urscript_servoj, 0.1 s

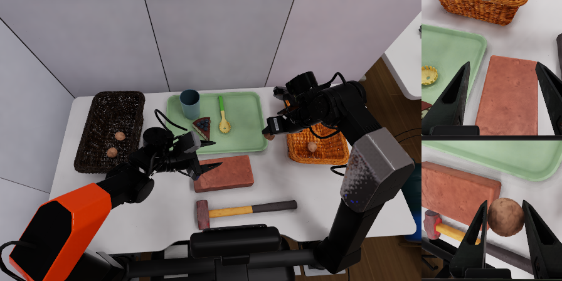R joints 17 116 -117 73 21 8, 346 -170 156, 19 42 -89, 20 -90 -38, 31. L joints -34 99 -53 -24 -38 15, 284 5 171, 22 -93 -29, -97 -23 0, 61. Camera 50 29 766, 42 -3 -91, -7 -100 0
servoj([0.2921, 2.0327, -2.0440, 1.2798, 0.3718, 0.1471]) # right
rq_move(169) # right
servoj([-0.5934, 1.7333, -0.9314, -0.4266, -0.6678, 0.2575]) # left
rq_move(87) # left

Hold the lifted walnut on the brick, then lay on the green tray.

servoj([0.3545, 2.0087, -1.9825, 1.2115, 0.4041, 0.2289]) # right
rq_move(255) # right
rq_move(89) # left
